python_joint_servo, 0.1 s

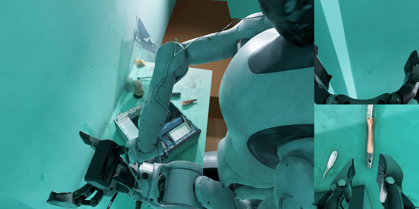R joints -8 -94 -18 -71 -26 -37 46, 289 166 70, -19 31 -93, 86 51 -1, 35. L joints 85 -90 -90 -141 87 -1 -37, 466 227 479, 98 -5 17, -6 -100 0, 121. Camera 266 355 857, 7 -61 -79, -99 -11 0
right.servo_j([-0.137, -1.646, -0.311, -1.243, -0.447, -0.638, 0.808])
right.gripper.move(0.035)
left.servo_j([1.481, -1.573, -1.564, -2.459, 1.525, -0.024, -0.641])
left.gripper.move(0.121)

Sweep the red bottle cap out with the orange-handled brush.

right.servo_j([-0.135, -1.662, -0.306, -1.201, -0.468, -0.688, 0.773])
right.gripper.move(0.036)
